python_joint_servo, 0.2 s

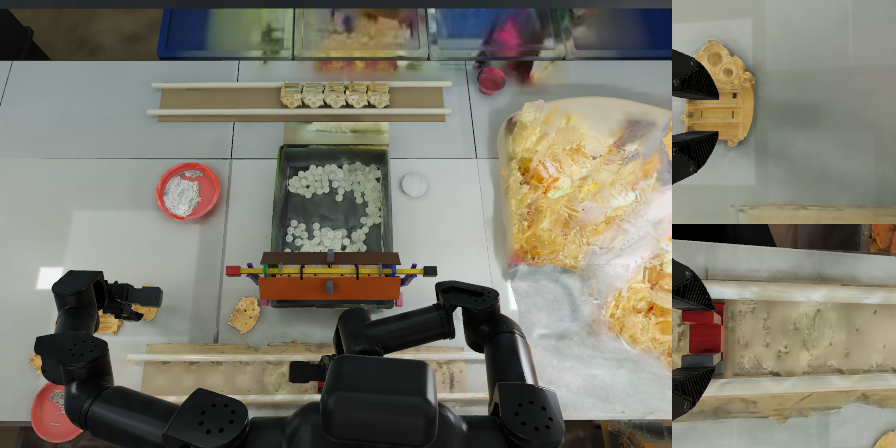R joints -54 -11 102 -110 -83 67 -39, 132 88 51, 0 26 -97, 100 0 0, 48. L joints -55 70 -98 -49 2 -22 -42, 320 619 33, 1 -1 -100, -100 2 -1, 28. Camera 74 59 1389, 35 0 -94, 0 -100 0
right.servo_j([-0.936, -0.197, 1.772, -1.924, -1.446, 1.177, -0.685])
right.gripper.move(0.048)
left.servo_j([-0.960, 1.222, -1.713, -0.853, 0.030, -0.388, -0.737])
left.gripper.move(0.028)

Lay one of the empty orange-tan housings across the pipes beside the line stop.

right.gripper.move(0.003)
left.servo_j([-0.949, 1.196, -1.715, -0.813, 0.036, -0.405, -0.728])
left.gripper.move(0.027)
